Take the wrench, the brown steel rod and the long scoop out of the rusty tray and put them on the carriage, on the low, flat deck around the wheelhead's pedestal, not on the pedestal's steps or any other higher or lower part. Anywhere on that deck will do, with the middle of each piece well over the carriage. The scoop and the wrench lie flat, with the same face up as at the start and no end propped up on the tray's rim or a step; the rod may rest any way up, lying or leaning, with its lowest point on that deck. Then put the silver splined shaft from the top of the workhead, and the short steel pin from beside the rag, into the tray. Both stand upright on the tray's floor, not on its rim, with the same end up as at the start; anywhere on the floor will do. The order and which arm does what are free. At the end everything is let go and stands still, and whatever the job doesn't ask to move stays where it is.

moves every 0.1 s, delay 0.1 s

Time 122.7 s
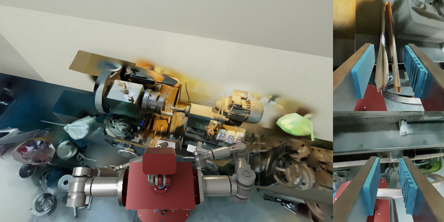C561 R559833351521591536594491467020e606757326 L512839373546574549589464470032e422780299

L410510516507500519500e447508508
L407505512506500520500e445504508
L421501508505500517500e453500507
L450499504503500511500e470498504
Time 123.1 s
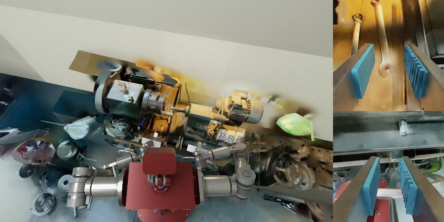C561 R559833351521591536594491467020e606757326 L479841378527579555594490469032e405783301

L481499501501500504500e489499502
L497500500
hold
hold
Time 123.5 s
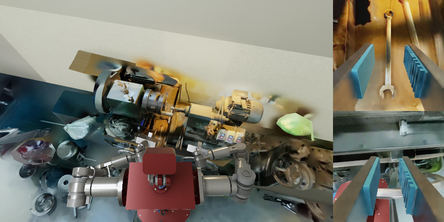C561 R559833351521591536594491467020e606757326 L470841378521579557595497469032e398782302

hold
L500504500500500500495
L500509499500500500495
L500511499500500500495e510507485
L500511500e514508481
